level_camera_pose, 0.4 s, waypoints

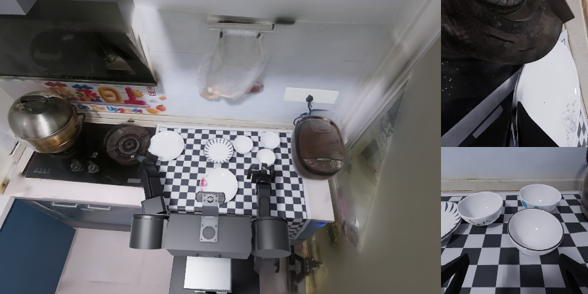R 217 1236 628, 4 36 93, 100 2 -5, 99. L -390 1312 735, -1 66 75, 47 -66 58, 6. Camera 1345, 0 85 52, 100 0 0
R554809407504536593600502495099 L402828434499566575547434558006

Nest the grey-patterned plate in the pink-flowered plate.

R555809407 L421814422509565576555433551000
